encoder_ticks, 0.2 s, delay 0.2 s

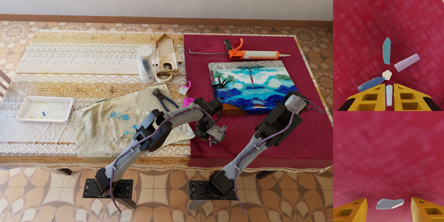R joints -46 140 114 -77 2 -9, 283 -533 12, -18 14 -97, -60 -80 0, 42. L joints -55 144 121 -58 20 66, 250 -225 16, -20 -31 -93, -85 53 1, 4. Camera -148 -16 955, 50 0 -87, 1 -100 1
1524,3640,3345,1172,2069,1948,42,1425,3685,3420,1385,2277,2796,4

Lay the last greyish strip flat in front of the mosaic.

1523,3640,3345,1171,2068,1948,20,1425,3685,3420,1386,2277,2796,16
